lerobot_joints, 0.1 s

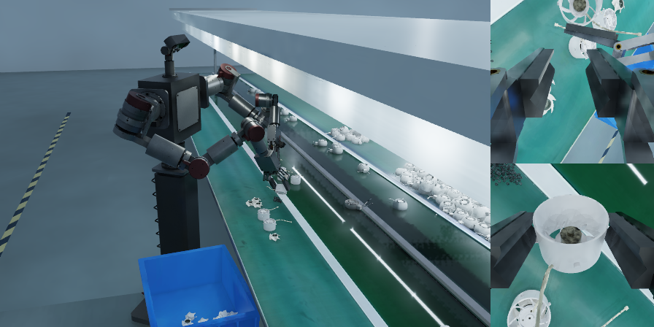R joints 155 -93 -103 -61 25 95 -42, 487 -34 115, 31 36 -88, 94 -24 24, 51. L joints 31 81 -44 -90 -55 77 -71, 426 36 172, 17 -63 -76, -12 -78 62, 26. Camera 934 -1742 871, -32 88 -34, 94 34 0
{"right_j1.pos": 154.6, "right_j2.pos": -93.1, "right_j3.pos": -103.2, "right_j4.pos": -61.5, "right_j5.pos": 24.6, "right_j6.pos": 94.5, "right_j7.pos": -42.1, "right_grip.pos": 62, "left_j1.pos": 31.4, "left_j2.pos": 81.0, "left_j3.pos": -43.6, "left_j4.pos": -90.1, "left_j5.pos": -54.8, "left_j6.pos": 77.4, "left_j7.pos": -70.9, "left_grip.pos": 31}

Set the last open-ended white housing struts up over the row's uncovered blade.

{"right_j1.pos": 154.7, "right_j2.pos": -94.5, "right_j3.pos": -100.6, "right_j4.pos": -65.1, "right_j5.pos": 25.6, "right_j6.pos": 101.8, "right_j7.pos": -49.0, "right_grip.pos": 50, "left_j1.pos": 31.4, "left_j2.pos": 81.0, "left_j3.pos": -43.6, "left_j4.pos": -90.1, "left_j5.pos": -54.8, "left_j6.pos": 77.4, "left_j7.pos": -70.9, "left_grip.pos": 32}
